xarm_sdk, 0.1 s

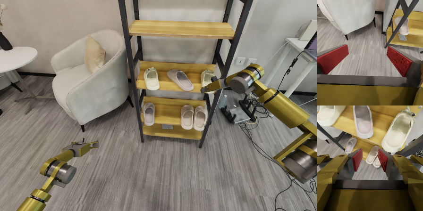R 755 -284 785, 63 20 -75, 31 -95 1, 37. L 565 410 538, 74 -1 -67, 0 -100 1, 83. Base. Camera 61 -1 1341, 71 -1 -70, -1 -100 0
right.set_servo_cartesian([755.1, -284.4, 784.6, 179.2, -41.7, 18.5])
right.set_gripper_position(384)
left.set_servo_cartesian([565.2, 409.9, 538.4, 179.2, -47.7, 0.5])
left.set_gripper_position(850)
base.move(0.0, 0.0, 0.0)

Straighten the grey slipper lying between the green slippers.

right.set_servo_cartesian([755.1, -284.4, 784.5, 179.2, -41.7, 18.4])
right.set_gripper_position(393)
left.set_servo_cartesian([565.4, 410.1, 538.3, 179.3, -47.6, 0.4])
base.move(9.9, -0.7, 0.7)
